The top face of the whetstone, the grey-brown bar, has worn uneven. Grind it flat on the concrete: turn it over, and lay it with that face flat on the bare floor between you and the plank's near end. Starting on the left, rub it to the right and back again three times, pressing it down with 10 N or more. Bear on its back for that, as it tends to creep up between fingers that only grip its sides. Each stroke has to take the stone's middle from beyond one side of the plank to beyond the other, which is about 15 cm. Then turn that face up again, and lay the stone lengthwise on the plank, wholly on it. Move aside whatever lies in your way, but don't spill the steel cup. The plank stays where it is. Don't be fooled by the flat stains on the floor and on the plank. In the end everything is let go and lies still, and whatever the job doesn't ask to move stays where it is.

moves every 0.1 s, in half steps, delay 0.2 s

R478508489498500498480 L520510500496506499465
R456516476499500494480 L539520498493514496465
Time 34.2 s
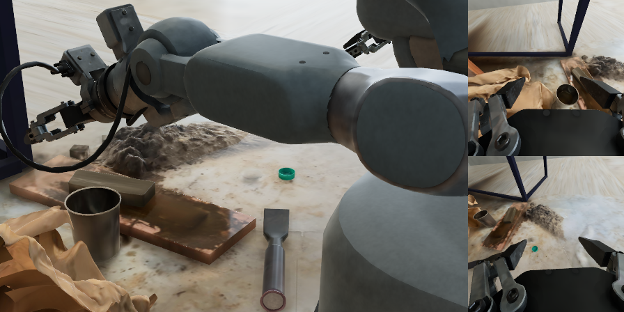C527 R548625583423559525533504594102e672532532 L440619492437556554567503574102e548567383

R436514466499498494486 L554528497491518494474
R428514462497498495500 L556530498489518496491
R428514464497498495500 L560532498489518496500
R448508475 L541522499493512496500e482480472
R448508477498498498500 L539520498493512496500e477480473
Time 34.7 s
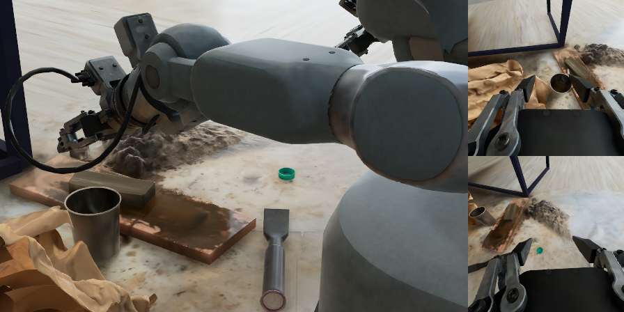C527 R535631577428565523533503594083e667541533 L452626491447562558577507564067e546563377

R443518471499498494500 L549524500491516496500
R432516465499498494500 L560530498489518494500
R452512475 L541520499493512496500
R452512477499498496500 L541520499493514496500
R446520474498500491500 L551526499491516496500e470482477
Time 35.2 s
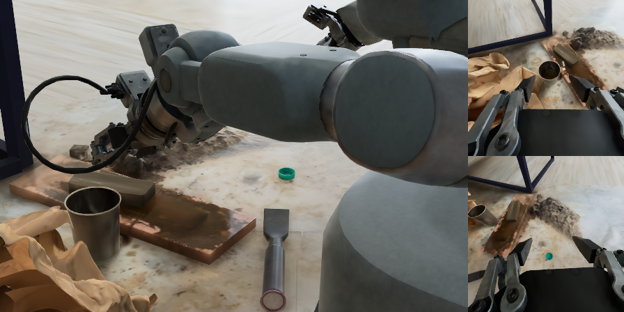C527 R522634570430568522532502595083e658553534 L462631491456568559584508554066e542559371

R431518467497500493500 L558530498489518494500e466480478
R450512477e460530524 L541520499493514494500
R454512478499498496500e459526530 L537518500495512497500
R446520474500498492500 L547524500490516498500
R432520465497498493500 L560530498489518496500
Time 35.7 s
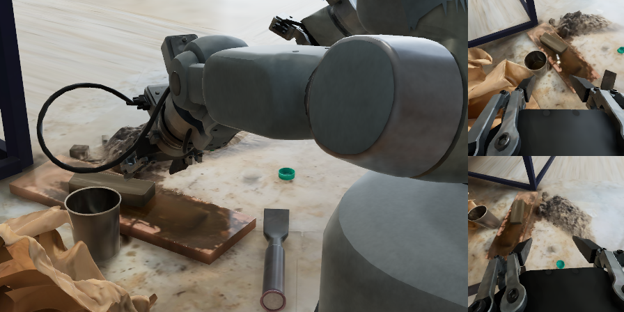C527 R510639564435573521532501595083e647563536 L473637491466573559590508542066e536556368

R452514475e453528517 L539518500493512496500
R453514480499498496500e452522523 L537520500493512496500e469492493
R446520474500498492500 L545524499491516496500e462492494
R434518465497498493500 L556530498489520494500
R454514476e449516528 L539520498495514497500
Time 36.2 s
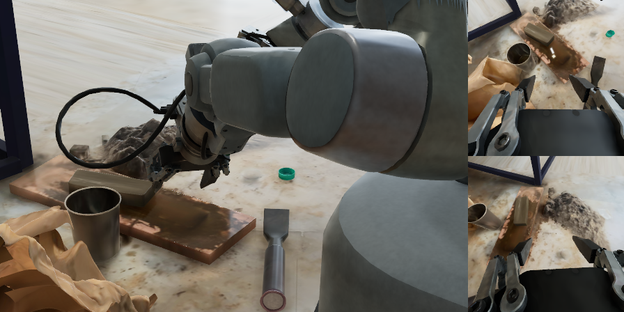C527 R497643557440577519532501595083e633571539 L485643490476579556595508529066e531554366

R455516480499498494500 L535520497494512499500
R446522474500498492500 L548528496491516496500
R431518467499498494500 L558530496489518494500
R454514476e437504538 L535520497493512496500
R456514478501498494500e436502533 L537520498493512496500e472502506
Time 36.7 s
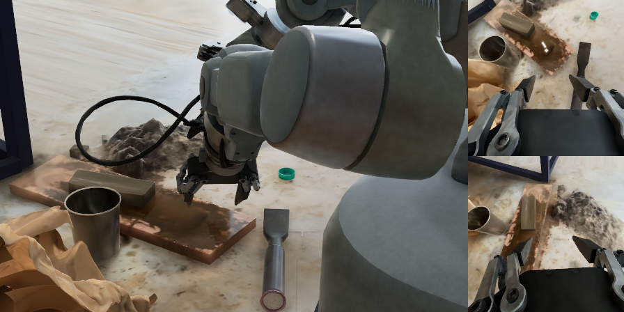C527 R483648550444581517532502595083e616576545 L497649490487584553599506515066e526554367

R448520477502498492500 L546526497491516496500e467506509
R435520468500498492500 L554528497491518496500
R458518479499498494500e434498523 L537520498493512496500
R464512488501498496500e446494525 L531518498493510496500
R468514489501498494500 L527516500494510499500
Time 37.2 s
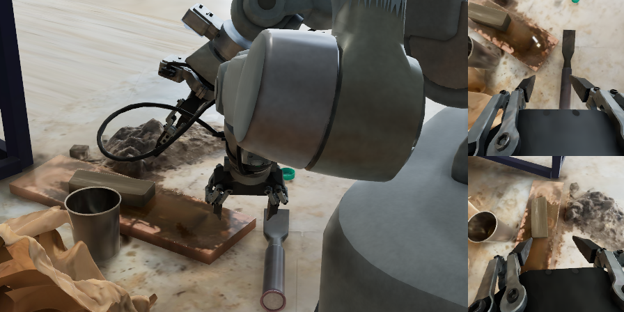C527 R471652543448584516531501595083e599578549 L508654489496588548600503503066e521556369

R466510485 L529516500495510497500
R474510488499500496500e457492517 L523514499497508497500
R481510492e461486529 L516510499498506500500
R482504500 L515508499496504499500
R488506497 L515506499e480502506
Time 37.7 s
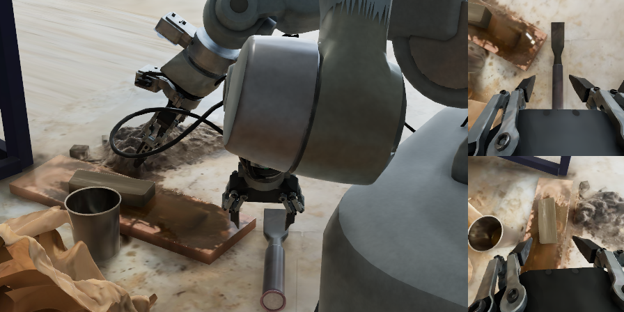C527 R464654540451586515531501595083e588577553 L514657489501589545600502496066e518557371

R489506494500500498500e473488521 L510506500498504500500
R487504493e467482530 L511508498496506499500
R484502501502498498500 L509508498
R490504500 L505506497
R496502499 L505504497
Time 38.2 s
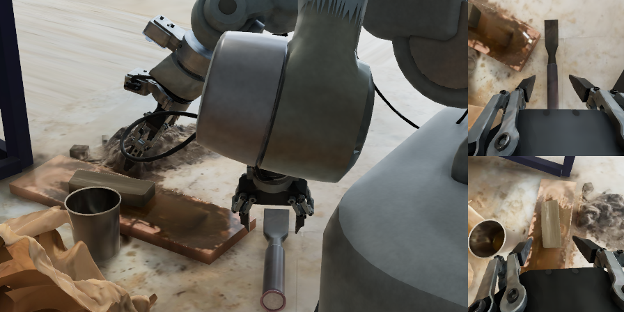C527 R461655539452586515530500595083e582574557 L517659489503590543600500493066e513557372

Re490490516
Re490490516
R499500504
hold
hold
